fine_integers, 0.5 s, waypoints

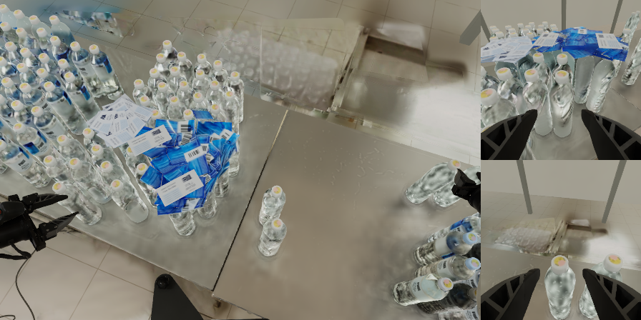R 419 -612 283, 85 -15 -50, -18 -98 0, 50. L 350 394 279, 54 -68 -50, -79 -62 -1, 50. Camera 70 -3 1061, 46 -3 -89, -2 -100 2
41929,-61231,28308,26415,-2361,15213,5014,35028,39401,27917,21560,-10575,12475,5036

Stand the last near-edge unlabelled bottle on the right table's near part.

41926,-61241,28324,26430,-2363,15191,5104,38191,48688,27055,22482,-9273,13001,5098
